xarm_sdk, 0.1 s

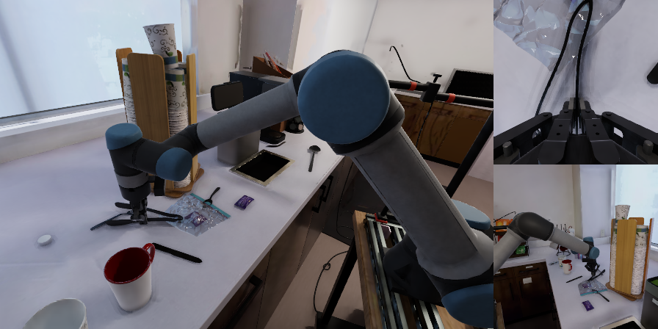R 762 100 24, 6 -12 -99, -49 86 -14, 4. Camera 339 538 536, 23 -84 -48, -95 -30 8
arm.set_servo_cartesian([762.4, 99.8, 24.4, -172.2, -0.3, -150.2])
arm.set_gripper_position(43)

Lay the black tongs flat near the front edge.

arm.set_servo_cartesian([751.1, 90.4, 59.3, -172.3, -0.4, -148.8])
arm.set_gripper_position(0)
